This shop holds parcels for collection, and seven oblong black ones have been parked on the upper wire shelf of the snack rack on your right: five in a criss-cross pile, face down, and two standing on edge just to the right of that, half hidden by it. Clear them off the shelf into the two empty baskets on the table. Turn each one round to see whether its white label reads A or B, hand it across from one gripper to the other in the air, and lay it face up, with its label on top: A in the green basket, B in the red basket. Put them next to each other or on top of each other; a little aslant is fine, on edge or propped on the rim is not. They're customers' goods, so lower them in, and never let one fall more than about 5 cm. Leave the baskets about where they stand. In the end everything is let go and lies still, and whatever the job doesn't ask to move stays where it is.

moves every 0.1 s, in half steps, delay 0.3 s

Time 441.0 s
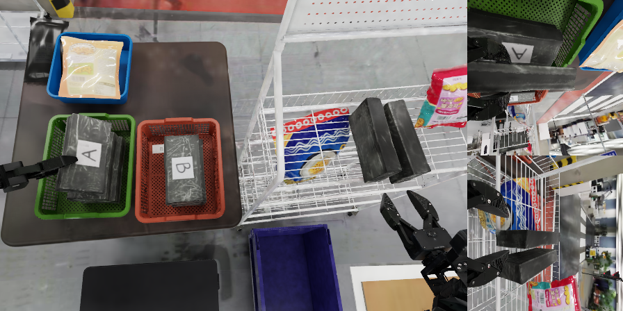C569 R622679296490541590599498512061e575607191 L409710318572553544558419502048e339629222

R508502499
R504502497
R504502497
R504502497
R504502497
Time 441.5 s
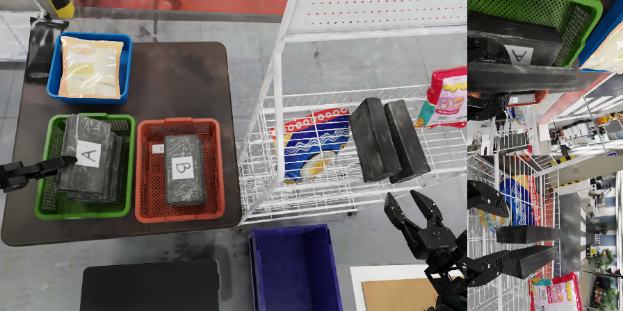C569 R625680297490542590599499511061e575609192 L408711318572554544559419502048e340629223

R504500497
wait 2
R500506514 L500498500500500500526
R498510531498500500500 L498498500500500500526
R494510543 L492504499500500500524
R494510545 L483510496500500500511
R494516543 L473516494
R496516545498500500500 L468518490
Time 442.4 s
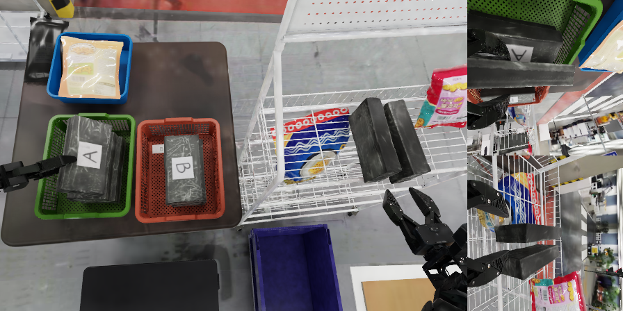C569 R625681300491543590599500510061e575610195 L409711318572553544559419502066e339629223

R496516543 L464504485
R496514543 L461490481
R495516539 L465478481
R494514533 L474474485
R496510527 L482478488
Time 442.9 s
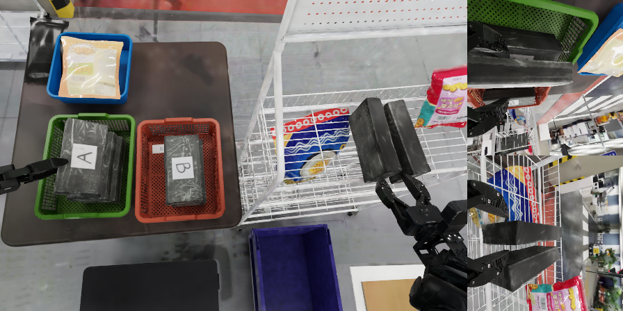C569 R624685311491544590599500510061e574614204 L402712316572553545559419502073e338627222

R498506514 L489490491
R499502506500500500460 L491492493
R498502500500498500460 L493488493
R498502500500498500460 L491486495
R498502502500500500460 L493488495
